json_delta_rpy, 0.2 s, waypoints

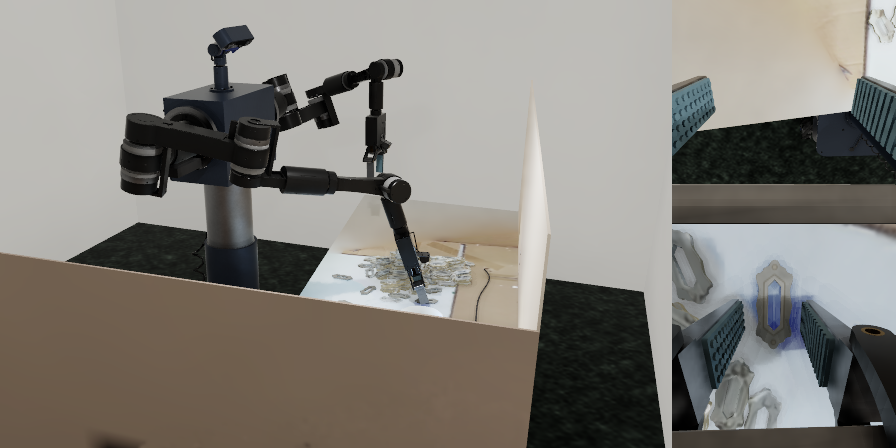R 588 2 24, 28 18 -94, 34 -94 -8, 39. L 322 422 224, 1 -1 -100, -3 -100 1, 84. Camera 938 -1681 853, -32 88 -34, 94 34 0

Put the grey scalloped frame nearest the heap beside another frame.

{"right": {"position": {"x": 0.1, "y": -0.5, "z": -0.1}, "grip": 0.50}, "left": {"position": {"x": 2.0, "y": 0.1, "z": 1.0}, "rotation": {"roll": 0.0, "pitch": -0.1, "yaw": -0.1}}}
